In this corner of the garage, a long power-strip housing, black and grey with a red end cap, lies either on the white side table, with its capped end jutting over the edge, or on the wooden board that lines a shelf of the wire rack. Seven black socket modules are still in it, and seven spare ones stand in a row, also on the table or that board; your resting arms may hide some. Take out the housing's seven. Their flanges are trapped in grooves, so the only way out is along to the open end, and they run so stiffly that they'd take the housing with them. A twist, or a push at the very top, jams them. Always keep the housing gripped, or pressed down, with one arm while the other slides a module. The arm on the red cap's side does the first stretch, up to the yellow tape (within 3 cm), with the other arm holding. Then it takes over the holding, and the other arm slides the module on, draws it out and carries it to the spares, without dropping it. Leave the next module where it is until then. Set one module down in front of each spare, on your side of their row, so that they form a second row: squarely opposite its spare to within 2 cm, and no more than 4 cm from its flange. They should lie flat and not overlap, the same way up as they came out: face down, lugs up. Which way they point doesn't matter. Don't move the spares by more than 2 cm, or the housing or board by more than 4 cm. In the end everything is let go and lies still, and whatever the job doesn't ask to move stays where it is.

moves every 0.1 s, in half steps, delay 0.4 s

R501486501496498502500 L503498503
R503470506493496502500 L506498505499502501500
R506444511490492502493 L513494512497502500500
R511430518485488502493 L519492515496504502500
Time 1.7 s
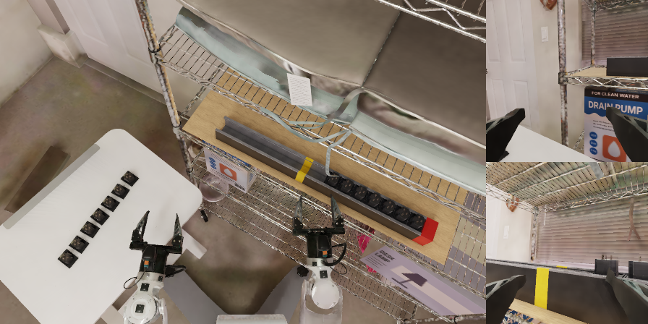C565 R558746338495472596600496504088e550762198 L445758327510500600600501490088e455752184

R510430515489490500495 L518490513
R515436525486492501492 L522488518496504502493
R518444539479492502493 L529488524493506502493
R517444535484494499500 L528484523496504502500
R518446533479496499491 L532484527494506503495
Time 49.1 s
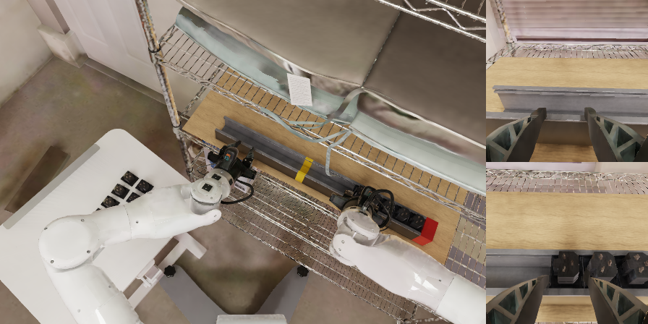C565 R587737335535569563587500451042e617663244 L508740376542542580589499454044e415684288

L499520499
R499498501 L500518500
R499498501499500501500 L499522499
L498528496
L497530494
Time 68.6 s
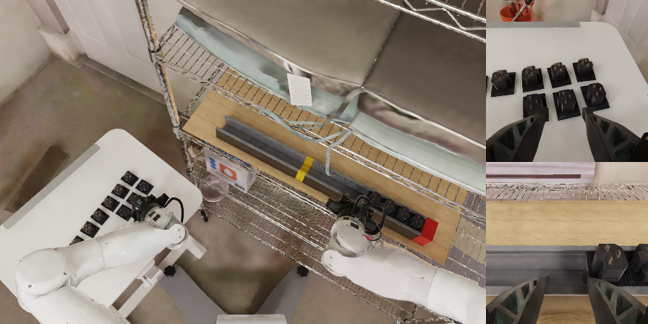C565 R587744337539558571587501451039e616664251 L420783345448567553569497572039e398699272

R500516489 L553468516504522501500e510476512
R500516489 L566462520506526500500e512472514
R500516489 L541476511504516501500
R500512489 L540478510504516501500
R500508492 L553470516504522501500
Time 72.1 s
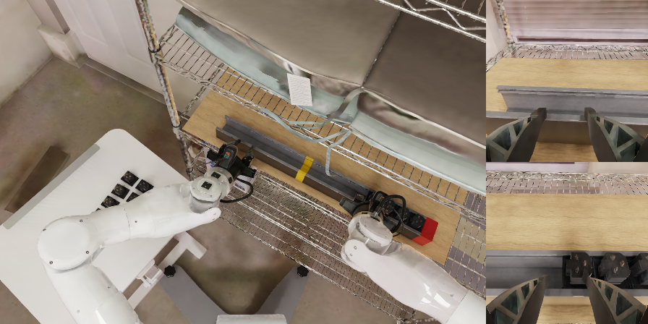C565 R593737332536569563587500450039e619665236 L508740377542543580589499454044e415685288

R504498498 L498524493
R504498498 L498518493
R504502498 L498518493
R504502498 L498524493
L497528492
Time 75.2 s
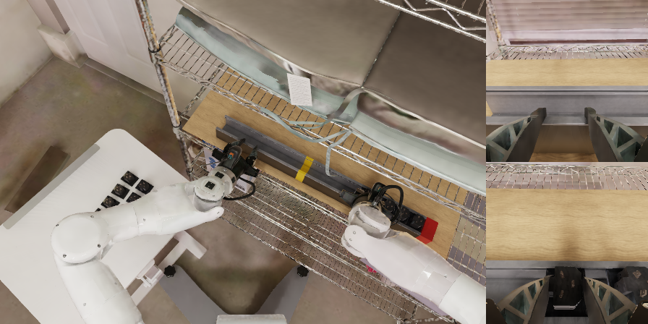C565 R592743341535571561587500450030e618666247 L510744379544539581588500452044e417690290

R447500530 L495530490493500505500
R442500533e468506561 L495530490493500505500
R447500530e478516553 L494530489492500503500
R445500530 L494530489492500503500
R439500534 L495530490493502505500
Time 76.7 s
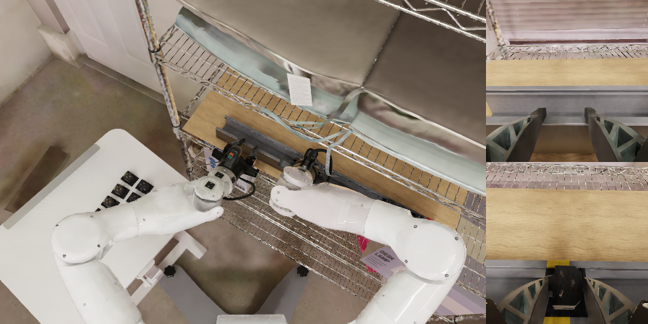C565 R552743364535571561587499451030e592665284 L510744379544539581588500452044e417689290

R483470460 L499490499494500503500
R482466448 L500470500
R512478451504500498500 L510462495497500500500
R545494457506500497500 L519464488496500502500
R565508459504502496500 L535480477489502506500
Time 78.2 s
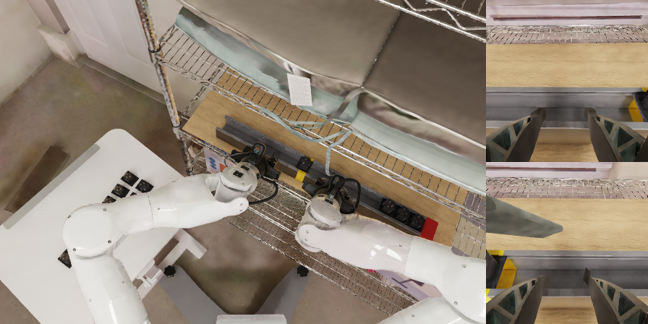C565 R573738344538564567587500450042e611666264 L525737368538562569588500452044e428682295

R540512474e522512452 L554494477494502503500e545510517
R523512484 L550500475494500500500
R517512488501500501500 L546498477496500502500
R512508490 L538498483
R504514490e493482496 L529498489
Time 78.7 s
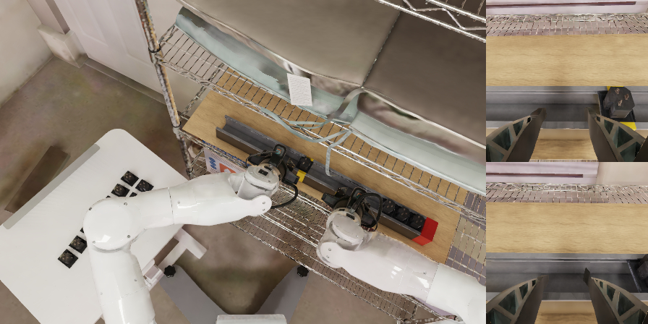C565 R585739338540561569587499450042e619670252 L536737363535568564588500452044e438681299

R498518493e485470508 L524498492497500500500
R498516493 L519498491
R497516494 L517498494
R497514494 L515498492
R497514494e489484512 L514498494
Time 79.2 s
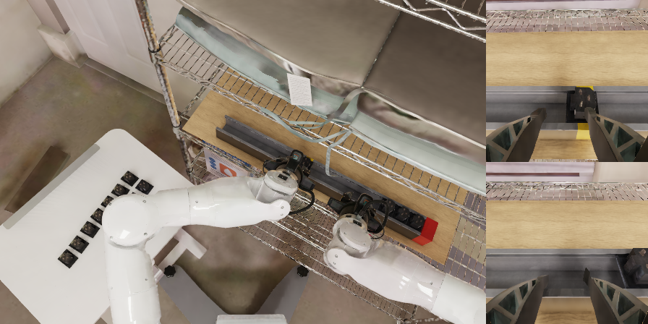C565 R588742336539560570587501450042e620671248 L545737359534570563588500452044e446681301

R495516493e486480512 L517498494e513510504
R497516492 L513498495e510510504
R498516490 L507500495
R498516490
R497516489
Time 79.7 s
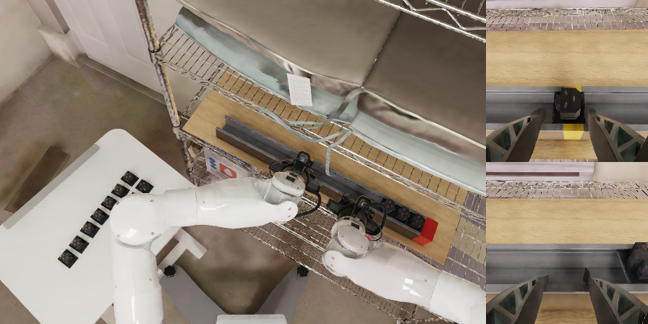C565 R587744336540559570587501450042e618668250 L548736357534570563588500452044e449681301

R497516489
R497516489
R497516489
R497516489
R497516489
R497516489 L500506506
R497516489 L501512514
R497516489 L504522523
R497516489 L507528528
R497516489 L509528525
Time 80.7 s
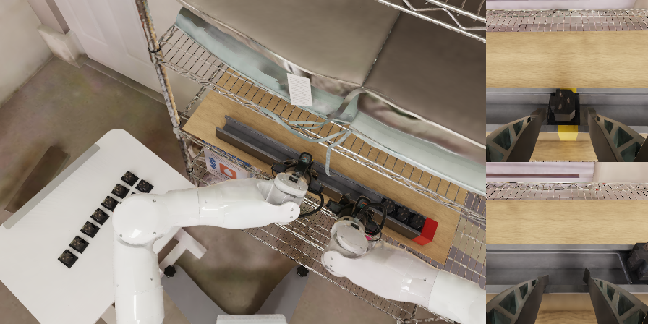C565 R587744336540558571587501450042e618667250 L549737357535570562588499452044e451683302

R497516489 L509526522
R497516489 L506516514499500501484
R497516489 L502510507499500501484
R497516489 L479502516500500500491
R497516489 L458502524
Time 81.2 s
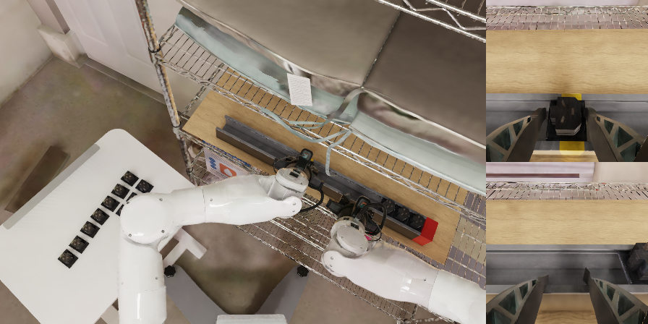C565 R587744336540558571587501450042e618667250 L551742363535570562588499452044e453685302

R497516489 L436500536
R497516489 L433500537e447516495
R497516489 L432500538e447518495
R497516489 L456500524
R497516489 L456498524
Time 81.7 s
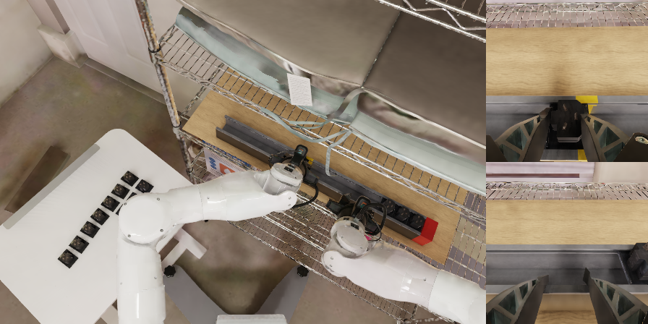C565 R587744336540558571587501450042e618667250 L545744367535571562587499451029e449687302

R497516489 L445498530
R497516489 L428498540
R497516489 L453498527
R497516489 L452498529e473512494
R497516489 L443500532e467516491
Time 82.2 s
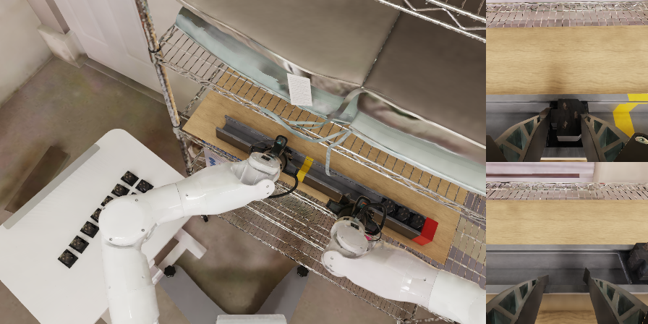C565 R587744336540558571587501450042e618667250 L532744374535571561587499451029e439689301

R497516489 L427500541
R497516489 L453498527
R497516489 L452498529
R497516489 L443498532
R497516489 L424498541
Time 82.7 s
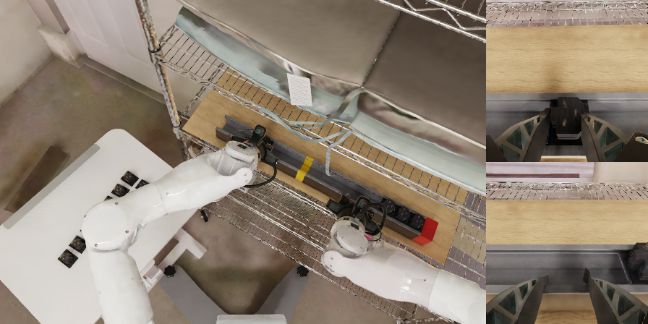C565 R587744336540558571587501450042e618667250 L518744382535571561587500451029e431690298

R497516489 L450498527
R497516489 L450498527e484510494
R497516489 L443498532e483512492
R497516489 L425500543
R497516489 L454498526
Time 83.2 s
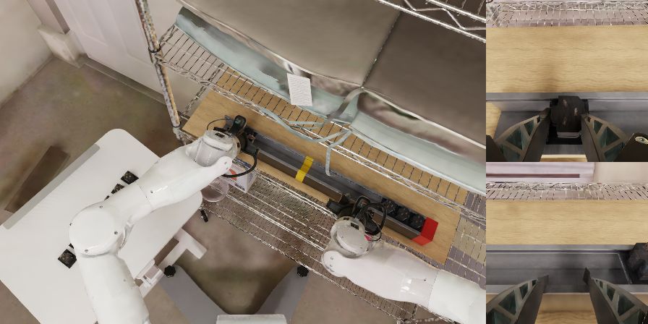C565 R587744336540558571587501450042e618667250 L505744389534571562588500452029e426691296

R497516489 L453498527
R497516489 L446498532500500500495
R497516489 L439498534
R497516489 L439498534501496501486
R497516489 L436498536501498501486
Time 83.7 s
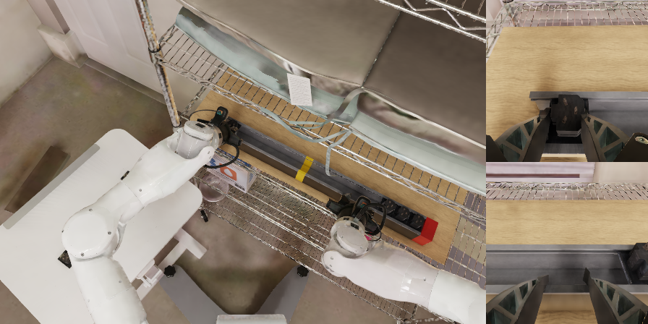C565 R587744336540558571587501450042e618667250 L495744395536571561587499450029e422692294

R497516489 L445498530500498500487
R497516489 L448496506500492500490
R497516489 L451494485500488500490
R497516489 L455494461500484500490
R497516489 L465496443500480500490
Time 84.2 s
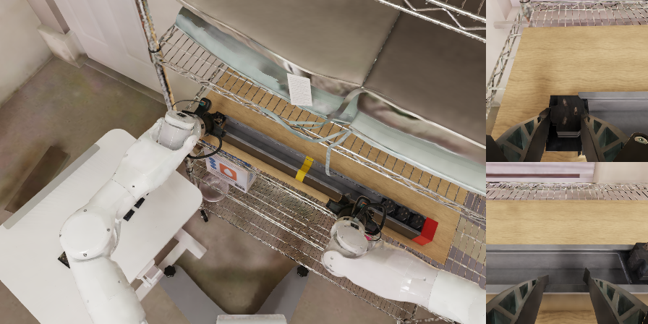C565 R587744336540558571587501450042e618666250 L480744403535571562587500451029e420692293

R497516489 L472498433500480500490
R497516489 L487498455501490499490
R497516489 L483502457501488499490
R497516489 L468504449500480500490
R497516489 L464508436500478500490
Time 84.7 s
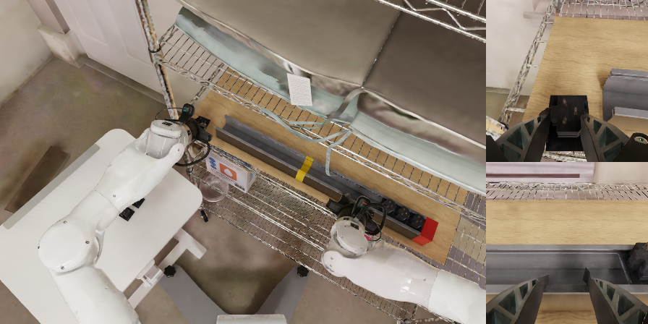C565 R587744336540558571587501450042e618666250 L469743394523571566594500467029e411692286

R497516489 L480502457501486499490
R497516489 L477512460499486499490
R497516489 L464518453500478500490
R497516489 L461522448500476500490e473522467
R497516489 L463528449500476500490e478526471
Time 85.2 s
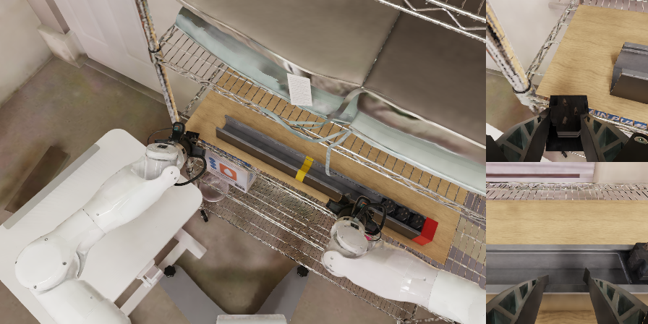C565 R587744336540558571587501450042e618666250 L462744382514571569598500481028e402693277

R497516489 L458530451500474497490
R497516489 L461530456499476499490
R497516489 L460532461500476500490
R497516489 L457538458500474500490
R497516489 L457540458500474500490
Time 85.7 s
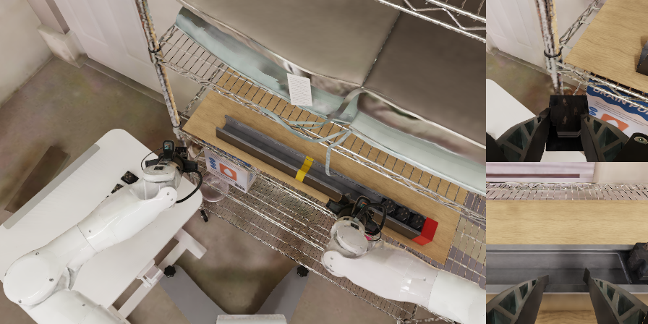C565 R587744336540558571587501450042e618666250 L452750370498571571600500503028e397697271

R497516489 L459538459500476500490
R497516489 L454540458500474500490
R497516489 L454538458497474500490
R497516489 L456538459497474500490
R497516489 L454538458500474500490
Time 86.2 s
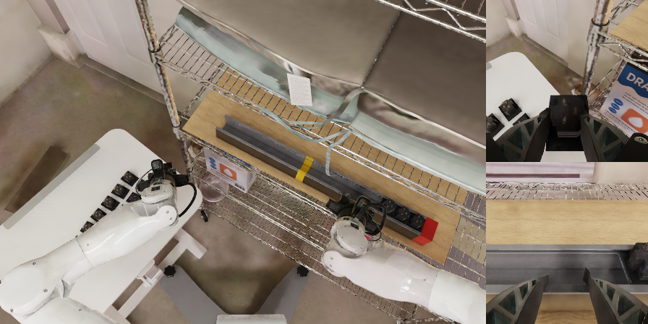C565 R587744336540558571587501450042e618666250 L441759360482570569597500526028e394700266

R497516489 L454540458500476500490
R497516489 L454540458500474500490
R497516489 L454540458500472500490
R497516489 L457538458500474500490
R497516489 L456538459500476500490
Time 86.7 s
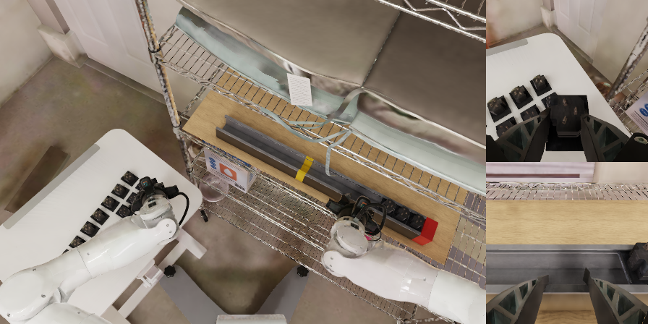C565 R587744336540558571587501450042e618666250 L429768350467571562588500547028e392702262

R497516489 L453540457500474500490
R497516489 L453538459497474500490
R497516489 L453538459497474500490
R497516489 L455536461500474500490
R497516489 L458534463500478500490
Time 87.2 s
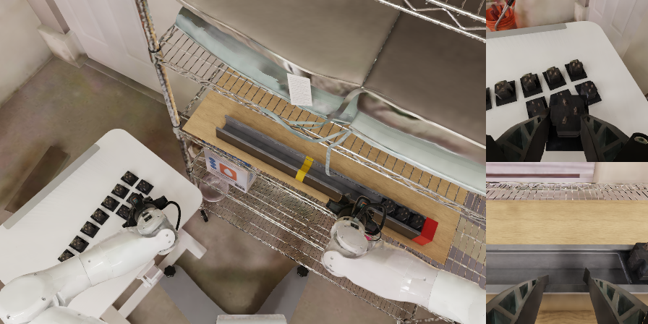C565 R587744336540558571587501450042e618666250 L418778339453570553574499567028e391704259

R497516489 L469522474500484500490
R497516489 L475518480500486500490
R497516489 L478516482501488501490
R497516489 L480514484499490501490
R497516489 L484512485499492501490
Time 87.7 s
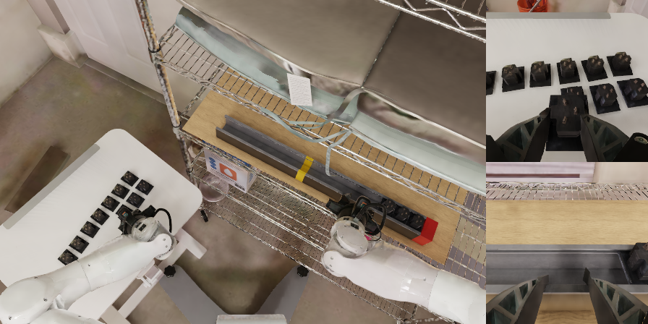C565 R587744336540558571587501450042e618666250 L409786331444571542560500580028e391706258

R497516489 L485510489500492500490
R497516489 L488510489500492500490
R497516489 L487508491500494500490
R497516489 L490508490500494500490
R497516489 L490508490500494500490
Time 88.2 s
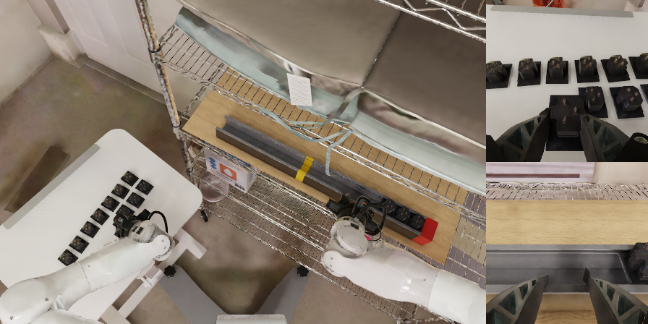C565 R587744336540558571587501450042e618666250 L405789327440571537553500585028e391707257

R497516489 L493506493
R497516489 L497502497e500490506
R497516489 Le500490506
R497516489
R497516489
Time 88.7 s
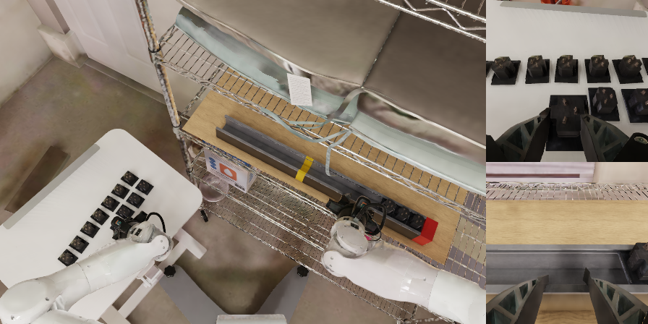C565 R587744336540558571587501450042e618666250 L402791325438571535549500587028e391707257

R497516489
R497516489
R497516489
R497516489 L488508508
R497516489 L478516512
R497516489 L462534517
R497516489e492490506 L456546522
R497516489e492488506 L468532511
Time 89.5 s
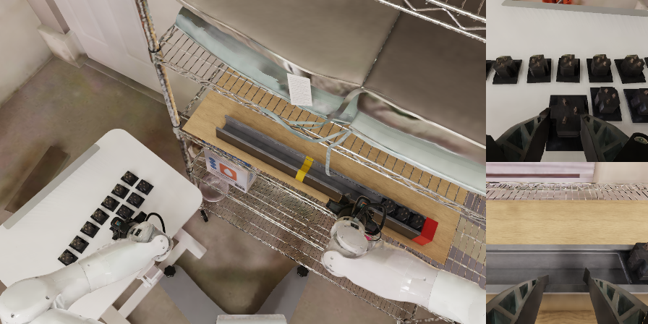C565 R587744336540558571587501450042e617666250 L402791326439571535549500587028e391706258

R497516489 L482532505
R497516489 L489542506
R497516489 L490536499
R497516489 L496522496
R497516489 L501510499500500500514
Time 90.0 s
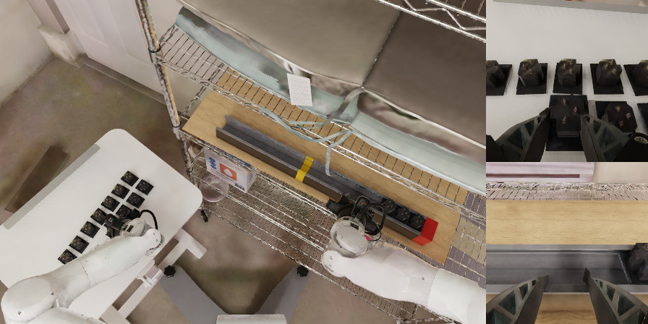C565 R587744336540558571587501450042e616665250 L394799330439571535549500587028e391708259

R497516489e496494504 L501506499
R497516489e496494504
R497516489 L500502497500500500491
R497516489 L500502497500500500490
R497516489 L500502497500500500494
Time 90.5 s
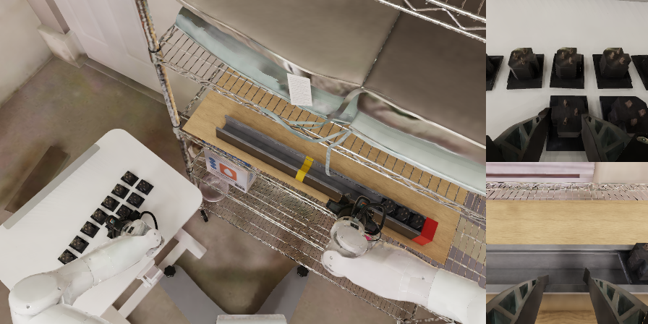C565 R587744336540558571587501450042e616664250 L393805330438571535549500587040e392710260

R497516489
R497516489
R497516489
R497516489 L500498500500500500508
R497516489 L500496500500500500508
